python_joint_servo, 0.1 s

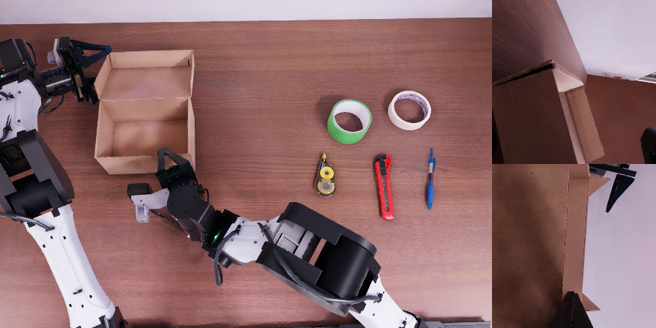R joints 58 128 63 54 31 -84, 361 181 107, 88 45 -17, 15 6 99, 0. L joints 22 157 131 -37 75 -32, 582 317 88, 48 -85 -22, 17 -15 97, 92. Camera 31 27 897, 36 -1 -93, -2 -100 0
right.servo_j([1.015, 2.238, 1.103, 0.943, 0.541, -1.464])
right.gripper.move(0.000)
left.servo_j([0.383, 2.738, 2.294, -0.650, 1.313, -0.565])
left.gripper.move(0.092)

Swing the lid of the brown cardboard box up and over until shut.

right.servo_j([1.012, 2.247, 1.095, 0.935, 0.564, -1.459])
left.servo_j([0.371, 2.600, 2.193, -0.608, 1.337, -0.348])
left.gripper.move(0.093)
